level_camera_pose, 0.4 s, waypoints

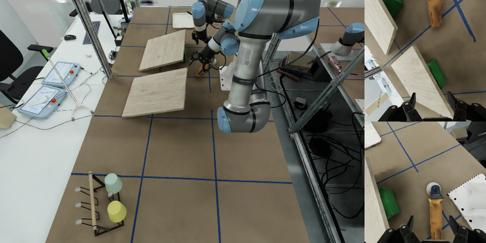R 142 789 1223, 19 94 29, 84 -1 -54, 83. L 68 768 934, -56 82 -7, 73 46 -51, 75. Camera 1000, -1 82 57, 100 1 0
R535697556519594529584499446083 L517692484444582493573546449075

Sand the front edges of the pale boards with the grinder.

R537707544519594529584500446083 L515692479431572487562548438075
